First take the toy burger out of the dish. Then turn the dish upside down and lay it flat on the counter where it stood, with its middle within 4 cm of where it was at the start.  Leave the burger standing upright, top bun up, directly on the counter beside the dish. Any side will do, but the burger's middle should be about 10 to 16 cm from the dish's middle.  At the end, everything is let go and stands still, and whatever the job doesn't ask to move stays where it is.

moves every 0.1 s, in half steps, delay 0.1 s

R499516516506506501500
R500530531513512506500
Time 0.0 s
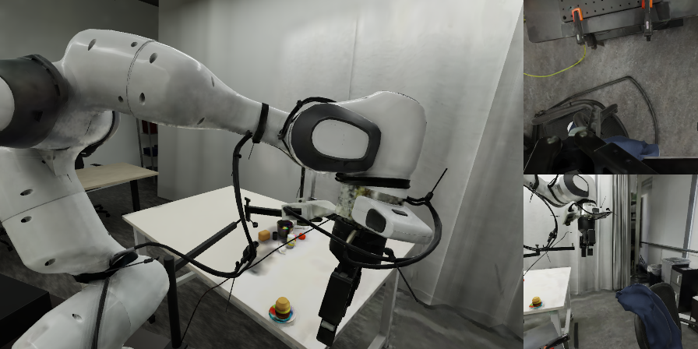C514 R520581339475596486546525585088e420499358

R501550552521520508500
R504564566526526511500
R506556555523524509500
R508560559524526510500
R509562565524528510500
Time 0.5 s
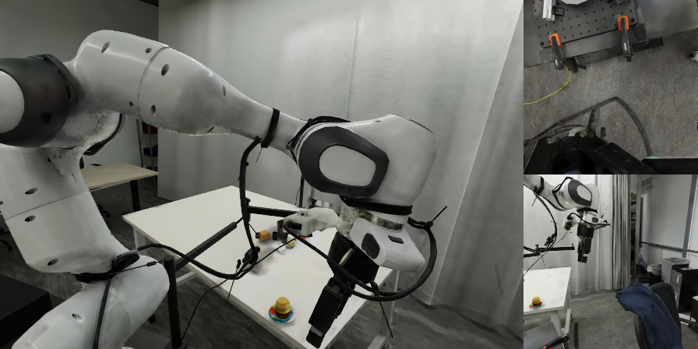C514 R519590349468595502554517582088e424498357

R510554560523526509500
R510558563523526509500
R512562568525528509500
R510558563523526509500
R508562566523528509500
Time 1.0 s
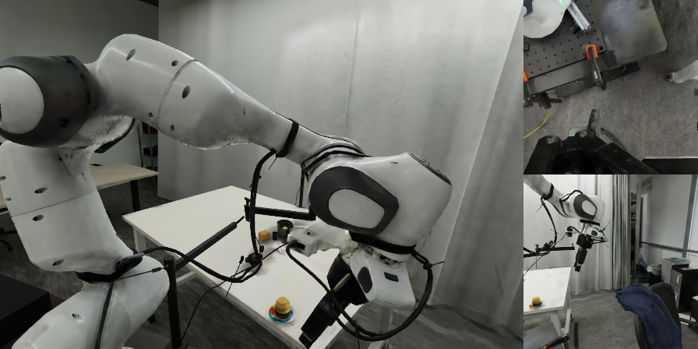C514 R519599359464591520564509576088e430498355

R508564571524528510500
R508558566523526509500
R509560569523526509500
R510562572524528510500
R509558569521528511500
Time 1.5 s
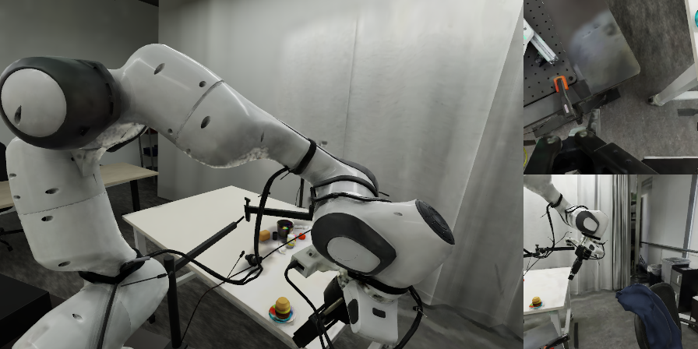C514 R519610370462584538574502568088e437498352

R508562571521528511500
R507564575523528512500
R507562572521526511500
R507564575521526511500
R506566577521526511500
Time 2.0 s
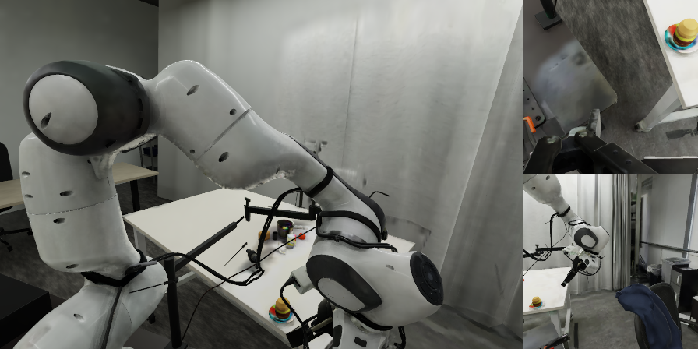C514 R518620383464574556583499555088e446499350

R506564577523524509500
R505566579523522509500
R506566581523522509500
R505566579523522509500
R506566581521520508500
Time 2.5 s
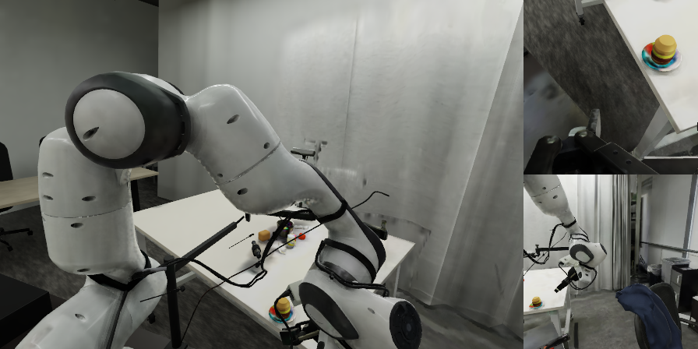C514 R518632399469562572591498541088e458502348

R506566581521520508500
R505564579519520507500
R504562580517518506500
R503562582517518506500
R505558579516516505500
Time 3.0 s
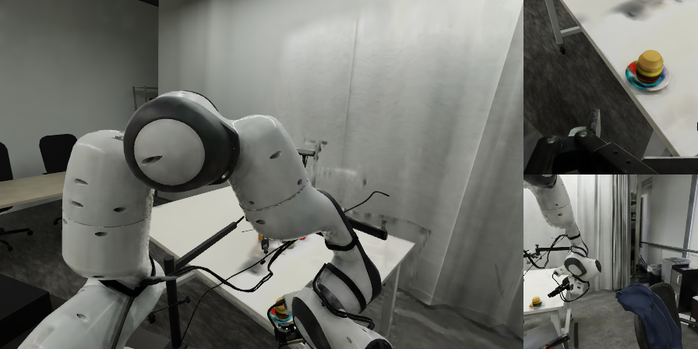C514 R517641412474551582595499530088e469507347

R506556581514514504500
R510554582512514503500
R513550578510512504500
R514538561508508503500
R514532553504506500500
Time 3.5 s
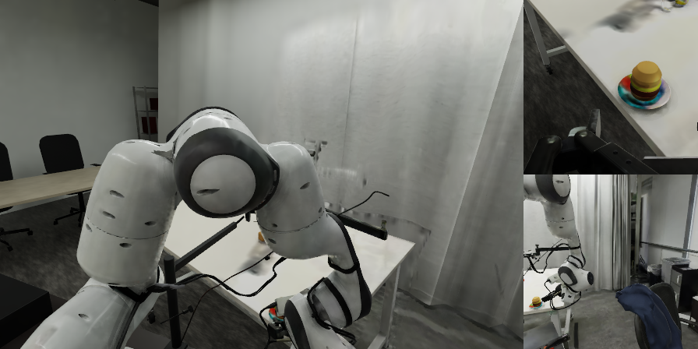C514 R515649425479543588597500523088e480513347

R518526547503506499500
R518524544503506499500
R514520542
R513520536
R512518531
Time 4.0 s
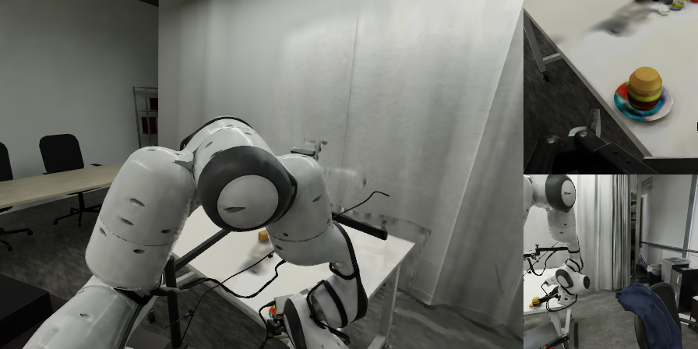C514 R515653432480541589598501521088e485517348

R513518529
R514516527
R514516527
R513514525
R513512517
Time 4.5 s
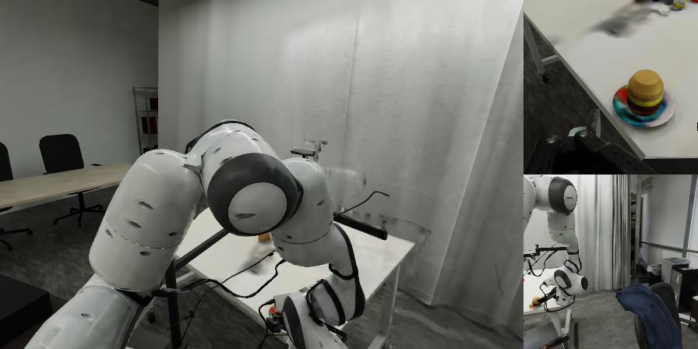C514 R515654436480541589598501521088e487519349

R513510513
R513510510
R514508508
R514508508
R511508509
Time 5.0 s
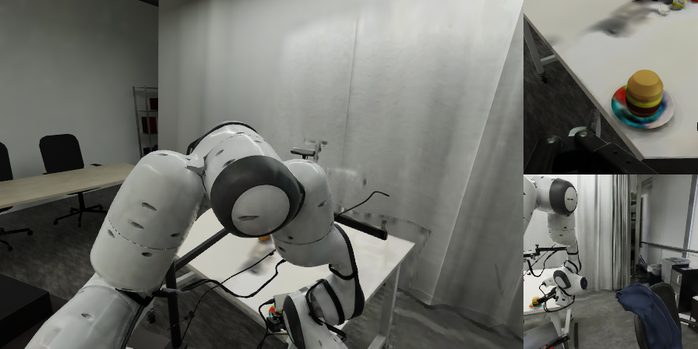C514 R515655437481541589598501520088e488520350

R507506507
R504504505
hold
hold
hold
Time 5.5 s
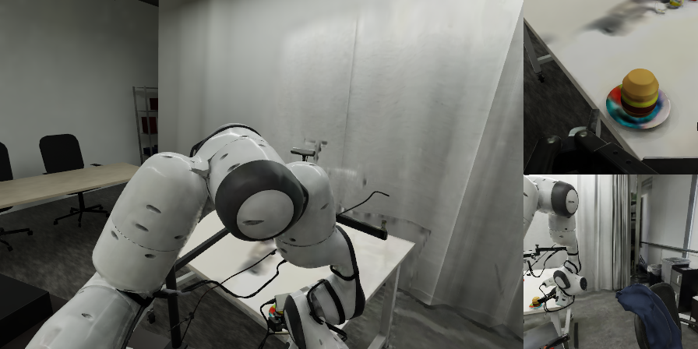C514 R516656438482541589598500520088e489521350

hold
R497510520
R495522542
R492536566
R490544576
R491544575
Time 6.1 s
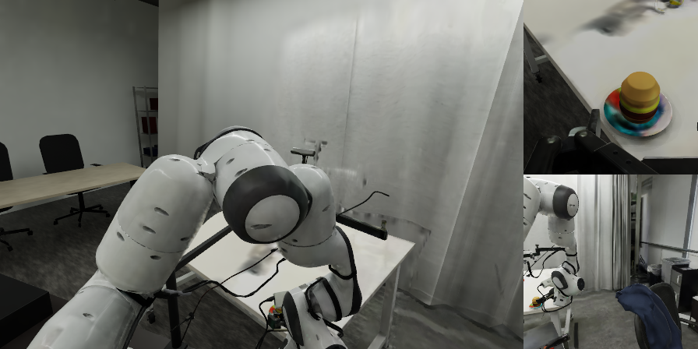C514 R516658443482542589598500519088e491523352

R496534552
R500528542
R503522533
R504518531
R502516527
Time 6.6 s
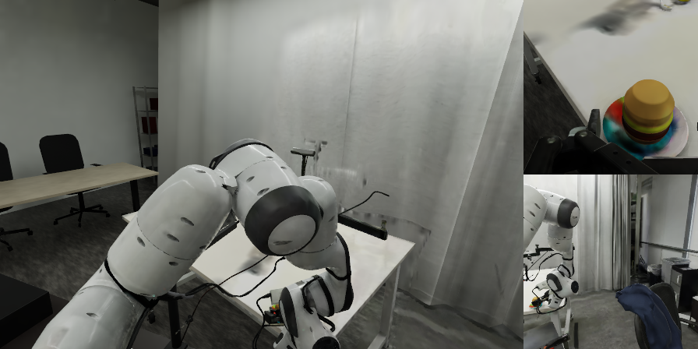C514 R514664454482541589598501520088e496530357

R501512524
R501512522
R502510520
R502510520
R500510519
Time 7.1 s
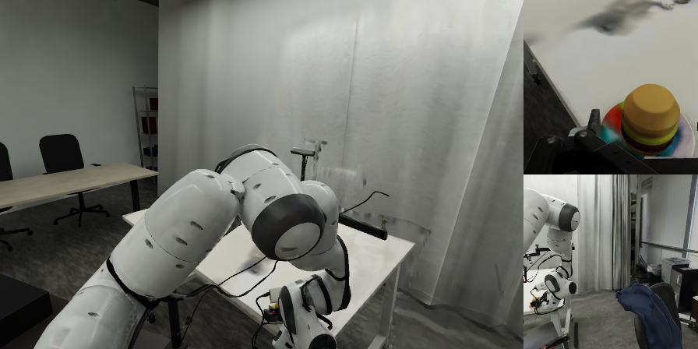C514 R513666458482541589598501520088e498533359

R500506514
R502504508
R504502505
R504500500
R504500500
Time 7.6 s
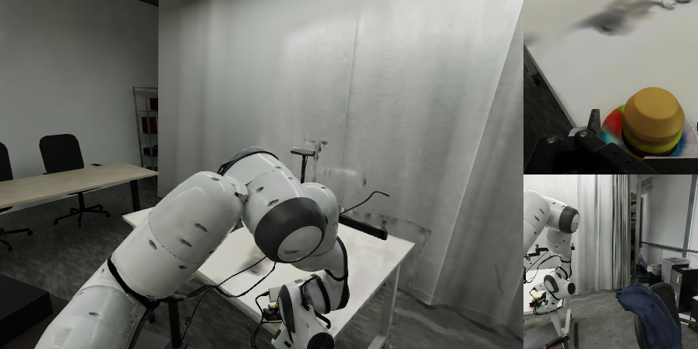C514 R513667459482541589598501520088e498534360

hold
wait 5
R500500500502502501460
R500500500502502501460
R500500500502502501460
R500500500500500500460
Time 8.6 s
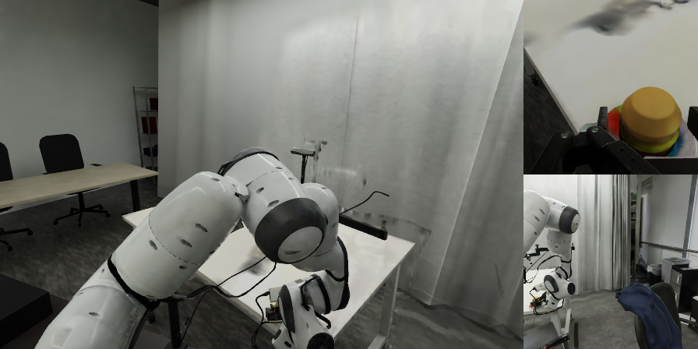C514 R513667460482541589598501519064e498534360

R500498500500500500460
R500498500501500498460
R500498500500500500460
R500498500500500500460
R500498500500500500460
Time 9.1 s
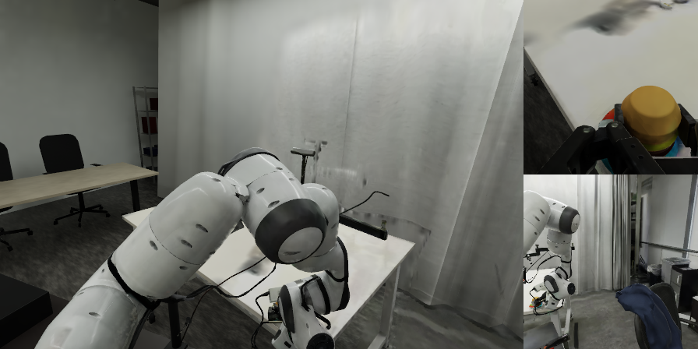C514 R513667460482541590598500519049e498534360

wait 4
R504484500
R509470501
R536458506
R559448508
R580454512
R589462515
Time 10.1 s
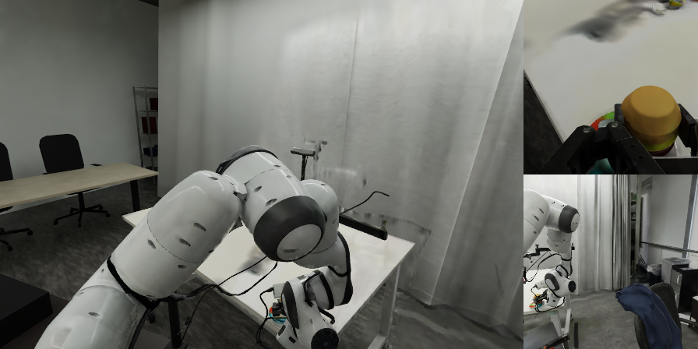C514 R520663462484540590598499518049e498533360

R574476510
R575492509
R575506511
R565514512499496506490
R559526515499496506490
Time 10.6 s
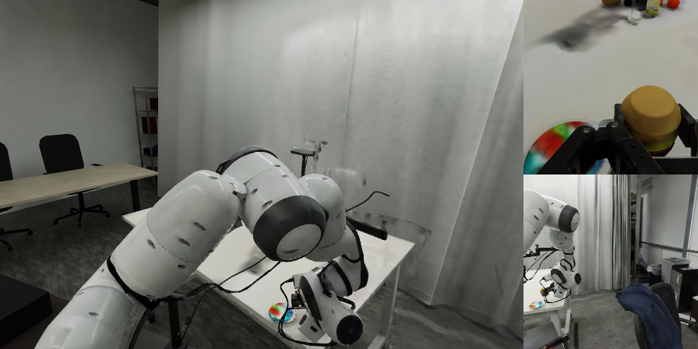C514 R534658464485541590598498518049e498534359

R549532516499496506490
R544534516499496506490
R538530514500496504490
R524522510500496504490
R516524508500496504490
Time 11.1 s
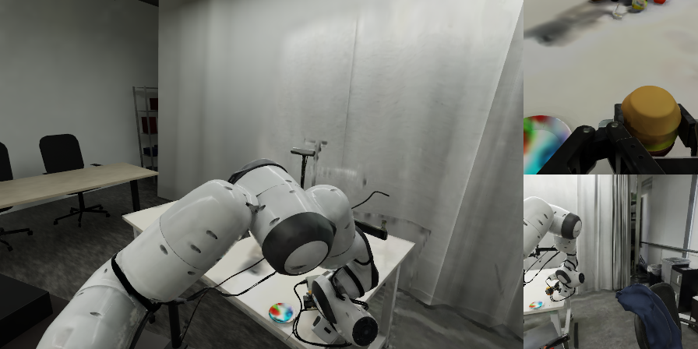C514 R544662466485541590599498517049e502540361

R508524505499494506490
R505526503499494506490
R504526505499494506490
R504524505500494504490
R502524504500494504490
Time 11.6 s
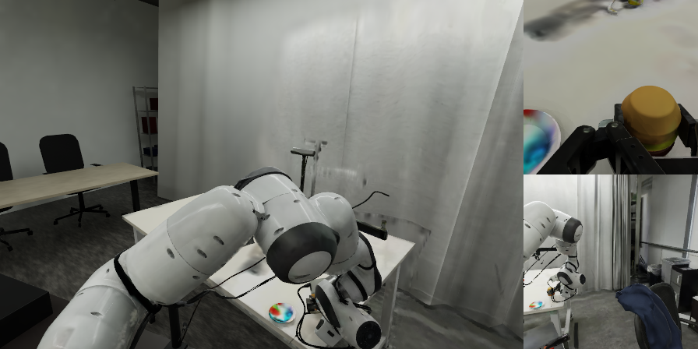C514 R546665467485541590599498517049e504544362

R502520504500494504490
R499516502500494504490
R499510502500494504490
R497506501498494503490
R496504500498494503490
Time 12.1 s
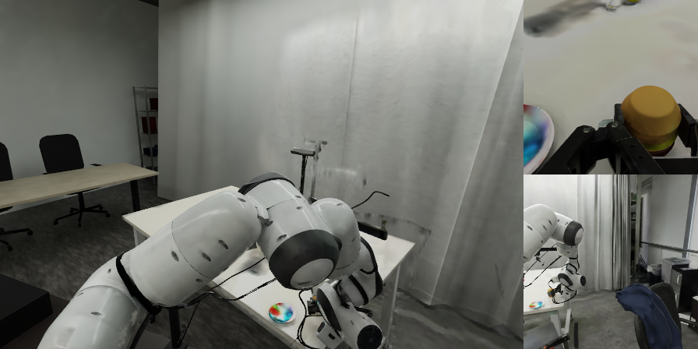C514 R547668467485540590599499517049e505546362

R496504500498494503490
R494504499498494503490
R496504500498496503490
R497502501
R497502498
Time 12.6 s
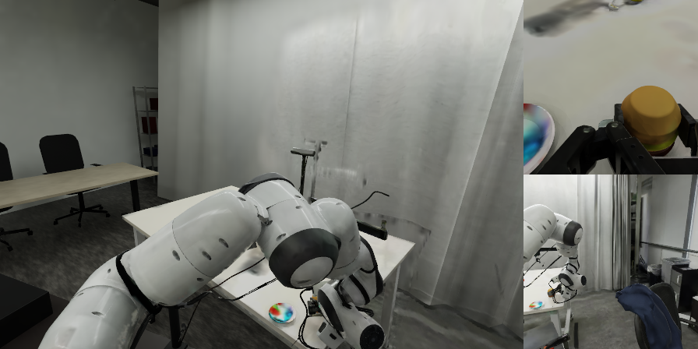C514 R547668467483540590598500518049e505546363

R497502498
R498502496
R498502496
R498502496
R498502496500500500526
R498502496500500500526
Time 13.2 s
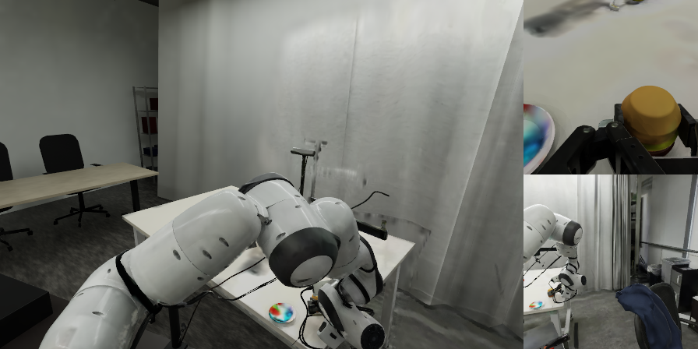C514 R547668468483540590598500519049e504546363

R498502496500500500526
R497500498500500500519
R496498502500500500509
R496496502
R498496503
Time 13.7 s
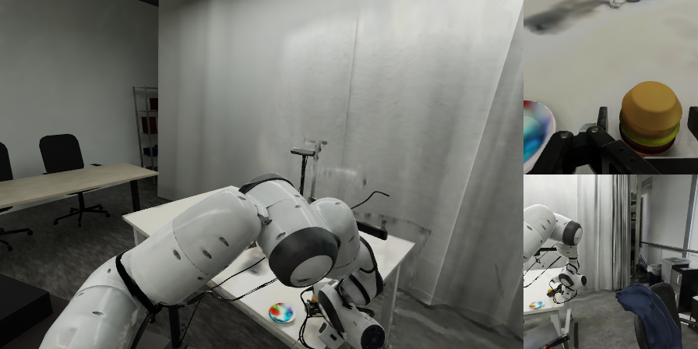C514 R547669467483541590598500519075e504546363

R499496502
R499496502
R500496500
R500496500
R500496500
R504492482
R508488460
R514482431497506508500
R517474407495510516500
R514472412497510517500
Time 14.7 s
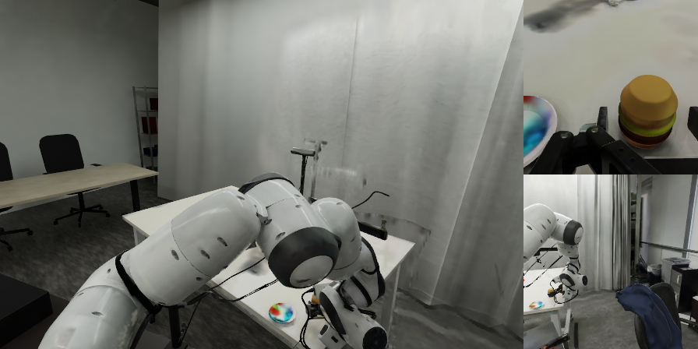C514 R548668463483542589598502517075e504545362

R507468420494514525500
R499468429489518533500
R485474441487520539494
R473478448485522543494
R463482453485524543489
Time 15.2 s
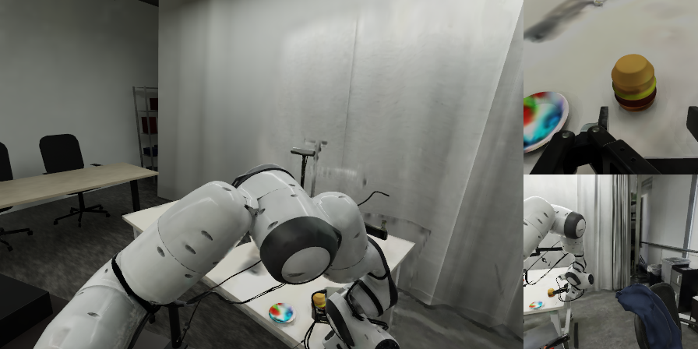C514 R550665450486543589598520506071e502539356

R458486458484526544494
R455490458484528544488
R455492458483530543493
R454494460484532542485
R453496462482532541490
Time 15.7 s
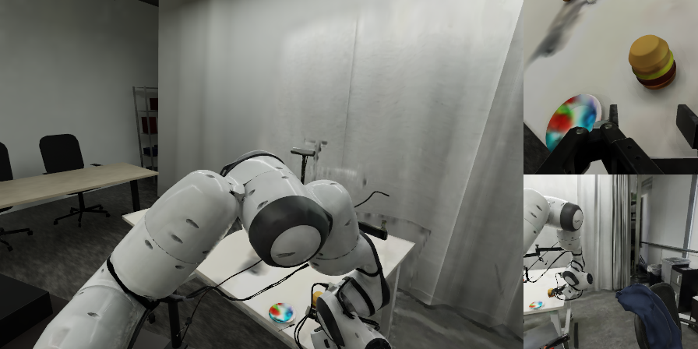C514 R541664445485547587588546489056e498533355

R450496462482532541485
R449496464482532541492
R452498468482532541486
R451498472484530542493
R452500479484530542487
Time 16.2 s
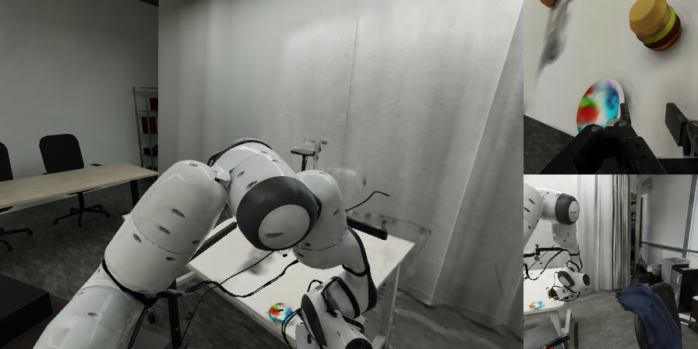C514 R530666438487553584567567468032e494527356

R453502485482530541493
R456504491482530541488
R457506497482530541493
R464508506482530541491
R469510509482528536495
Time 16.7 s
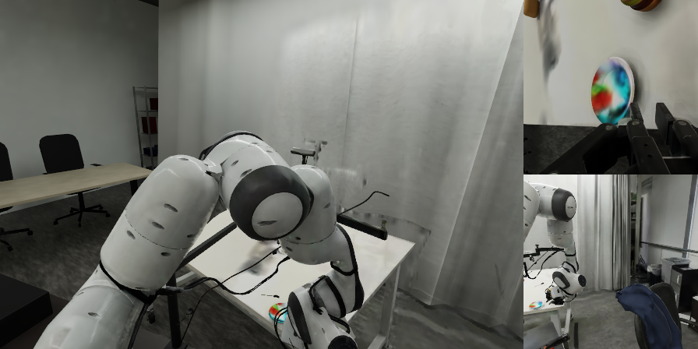C514 R521668437485557581539578452019e491524357

R479508511487522529500
R487508513489518521500
R496506514491516518500
R499508516492516514500
R499510516492514514500
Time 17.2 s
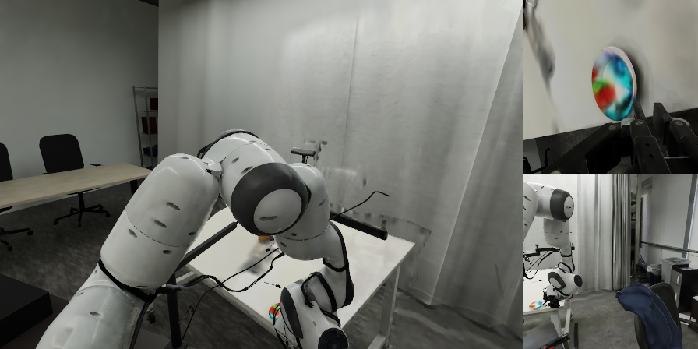C514 R517670438484560578521580443015e491524359

R500512519493514512500
R500514519494512513500
R504512517495510508500
R506512513497506505500
R510510511
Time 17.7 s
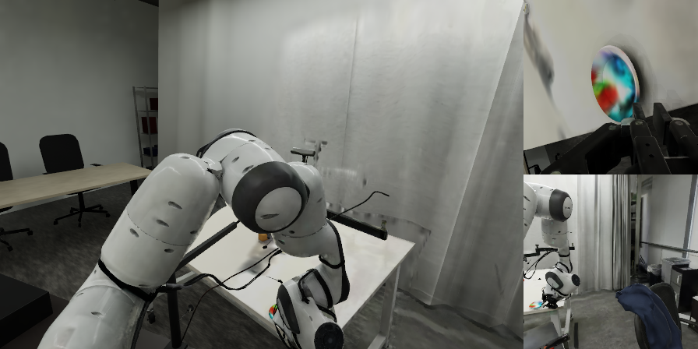C514 R516670440483561577513579440015e490524360

R511510509
R511510509
R511510509
R511508509
R511508509
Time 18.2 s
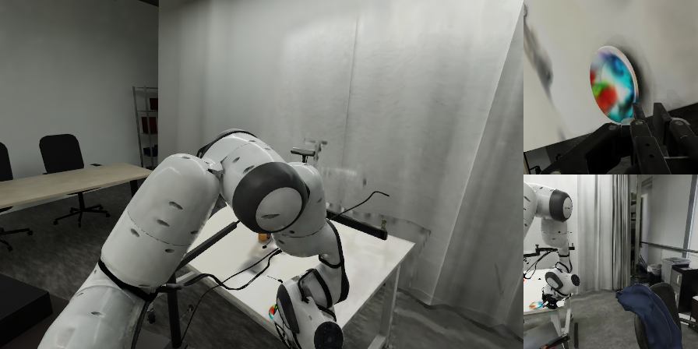C514 R516671440484562577512579440015e490524361

R507506507
R504502505
hold
hold
hold
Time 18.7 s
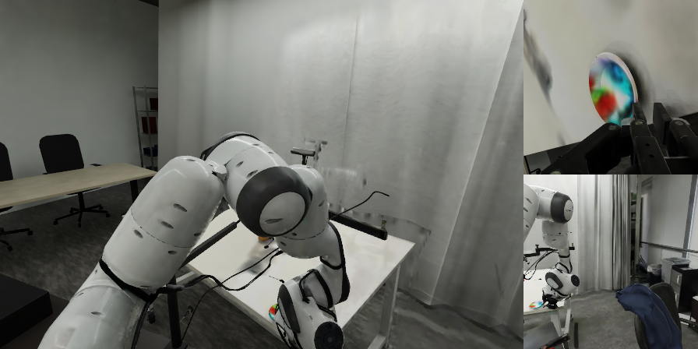C514 R517672442484562577511579439015e492526361

hold
R503500511
R503504521
R504504524
R500506526
R500506523
R498506518
R498506515
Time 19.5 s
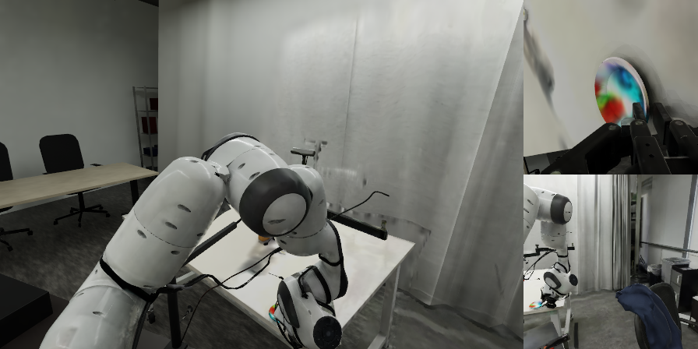C514 R517672446484562577512579440015e492526363

R499506513
R500508512
R501512510
R501514506
R502514504
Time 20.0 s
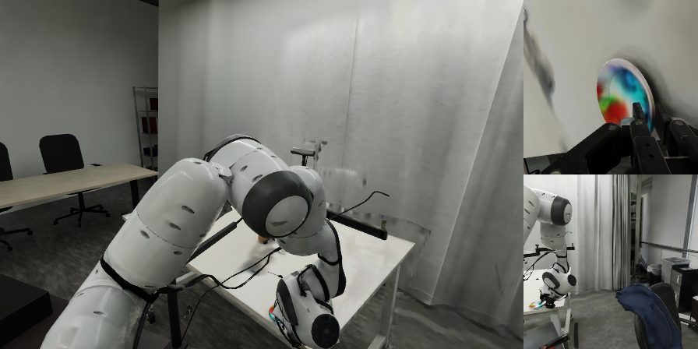C514 R517673448484562577512579439015e492527364

R502510501
R502510501
R500510500
R500510500
R500510500
R500510500
R500510500
R500510500
R500510500
R500510500
R500510500
R498510499
R498510499
R498510499500500500484
R498510499500500500484
R498508499500500500487
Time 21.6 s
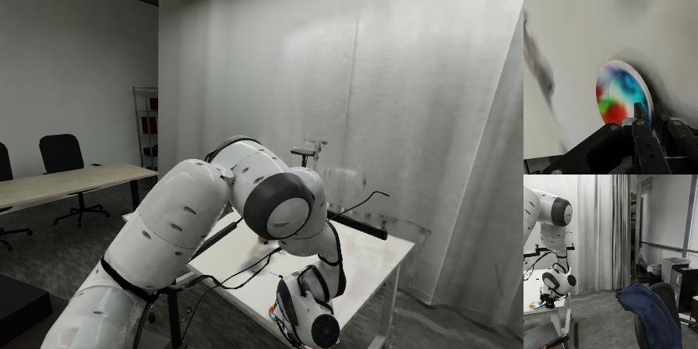C514 R517674448485562577511579439009e493528364

R501502498501500498495
R500502496
R500502496
R500502496
R500502496
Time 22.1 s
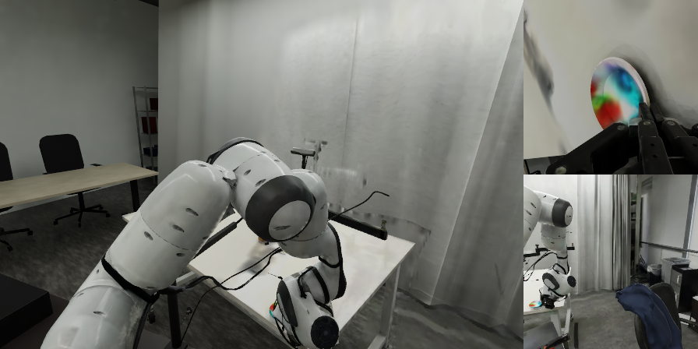C514 R517674449485561578512579440004e494529364

R500502496
R500502496
R499486497509500501496
R501468498518500502496
R500444504532498501496
R503418511544496497496
R506404518550492491496
R502398523552490485496
R495402530549486478496
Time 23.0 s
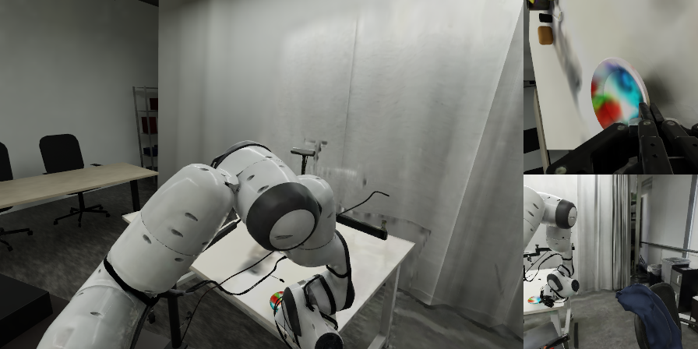C514 R518667452484546587515589456004e496530360

R490406539547484473496
R489428529542472436496
R492446516538466404496
R495460504528472416496
R497464498528470402496
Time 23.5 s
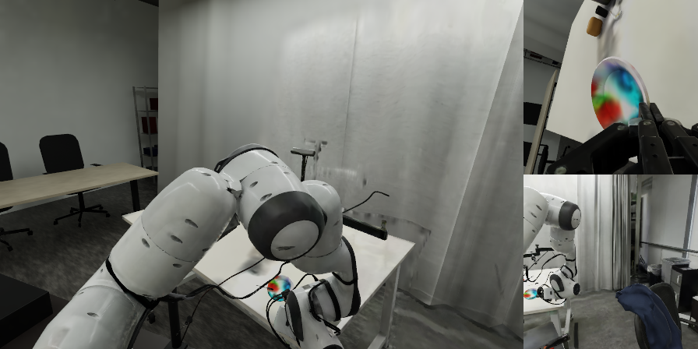C514 R517658457482530594549585482004e497531357

R498466496530466391496
R498466496525472410496
R498466496527470399496
R497468493528466390496
R497468493525472410496
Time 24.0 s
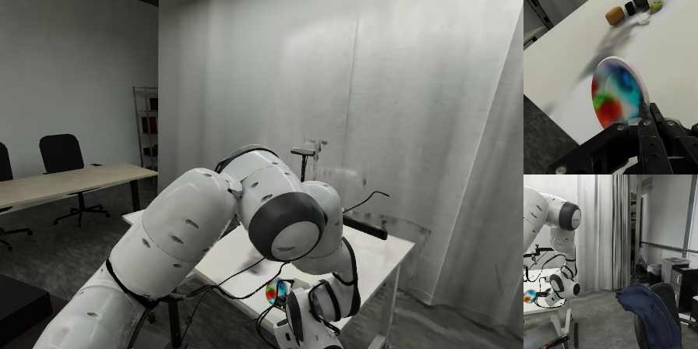C514 R517658458482529594592540506004e497532357

R497468493527470399496
R497468493528468390496
R497468493523474410496
R497470493526470401496
R495470492528468390496
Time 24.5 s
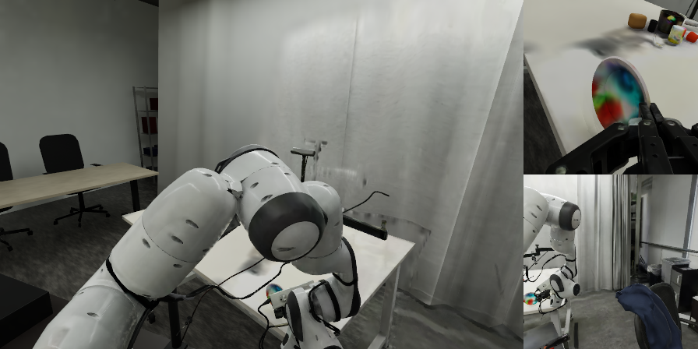C514 R517658458482528594594475525004e497532357

R495470492523472410496
R495470492524470400496
R498470492526468389496
R498470492524472409496
R496472491526470398496
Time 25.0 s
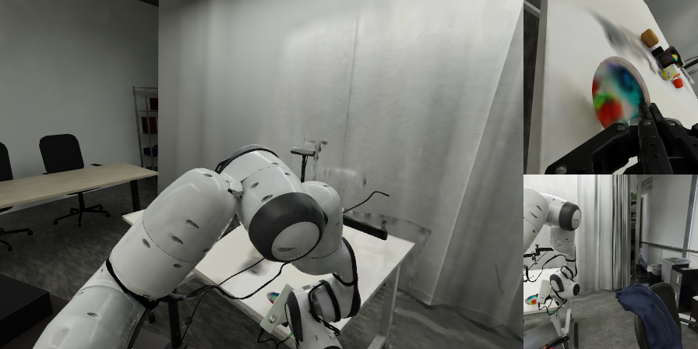C514 R517658458482528594552422533004e497532357

R496472491527466388496
R495472492524472409496
R495472492516482444496
R495472492510490473496
R497472493507494488496
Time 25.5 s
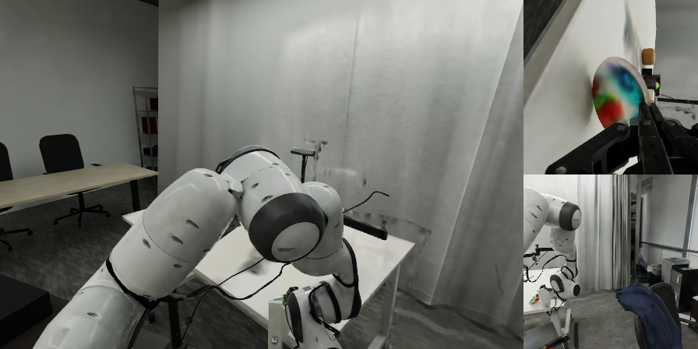C514 R517657458482528594500404528004e497532357

R497472493506496494496
R497472493505498496496
R495476492
R495480492
R493484493
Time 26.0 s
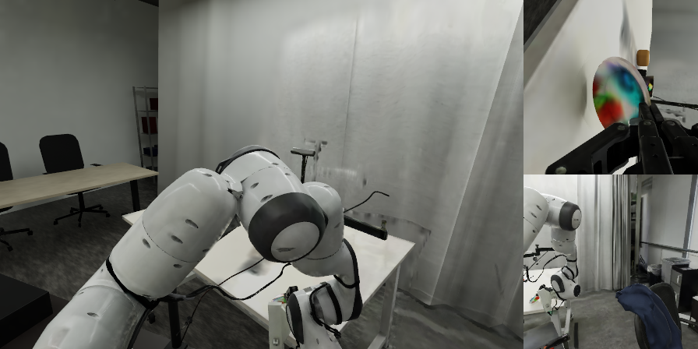C514 R518656458482525595495403525004e497531356

R491488492
R490494494
R493498496
R496500500
hold
